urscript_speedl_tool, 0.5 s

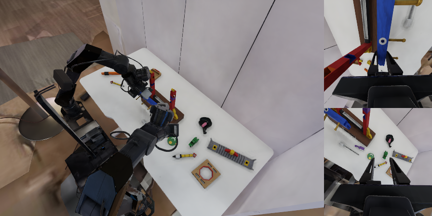R 40 644 351, 40 71 58, 92 -32 -25, 43. L -108 758 613, 29 95 12, -68 29 -67, 23. Camera 900, 0 82 57, 100 0 0

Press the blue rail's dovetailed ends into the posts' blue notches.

speedl(in_tool([0.026, -0.087, 0.038, -0.35, -0.05, -0.40]), a=5) # right
rq_move(146) # right
speedl(in_tool([-0.051, -0.008, -0.090, 0.28, -0.11, 0.09]), a=5) # left
rq_move(255) # left
